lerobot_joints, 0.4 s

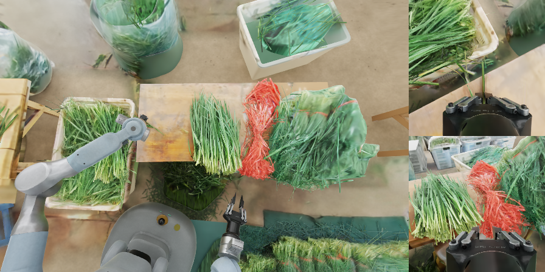R joints -78 23 38 134 91 -33 47, 472 -321 658, 79 0 -61, -1 -100 0, 26. L joints -13 -61 53 -62 -150 -31 -77, 653 268 490, 25 30 -92, 97 -16 20, 6. Camera 544 -134 1495, 15 5 -99, 35 -94 0
{"right_j1.pos": -78.2, "right_j2.pos": 22.5, "right_j3.pos": 37.7, "right_j4.pos": 133.6, "right_j5.pos": 91.1, "right_j6.pos": -33.0, "right_j7.pos": 46.8, "right_grip.pos": 25, "left_j1.pos": -13.3, "left_j2.pos": -61.4, "left_j3.pos": 53.2, "left_j4.pos": -62.3, "left_j5.pos": -149.5, "left_j6.pos": -31.0, "left_j7.pos": -76.6, "left_grip.pos": 6}

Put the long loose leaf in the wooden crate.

{"right_j1.pos": -78.2, "right_j2.pos": 22.5, "right_j3.pos": 37.7, "right_j4.pos": 133.6, "right_j5.pos": 91.1, "right_j6.pos": -33.0, "right_j7.pos": 46.8, "right_grip.pos": 25, "left_j1.pos": -18.3, "left_j2.pos": -61.2, "left_j3.pos": 52.9, "left_j4.pos": -62.7, "left_j5.pos": -149.7, "left_j6.pos": -29.5, "left_j7.pos": -81.1, "left_grip.pos": 0}
